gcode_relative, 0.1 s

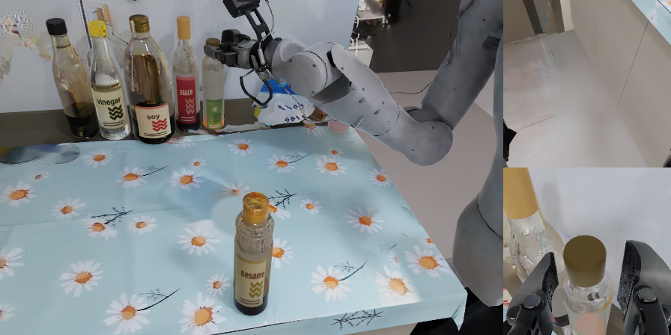R 527 -388 202, 64 -76 -14, -76 -65 0, 48. L 356 451 180, 90 -36 -25, -37 -93 2, 121. Camera 633 402 546, -19 -74 -65, -98 20 6

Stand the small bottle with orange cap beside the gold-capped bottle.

T1 G91 G1 X-7.6 Y12.2 Z6.7 A0.0 B0.0 C0.3 S48.9
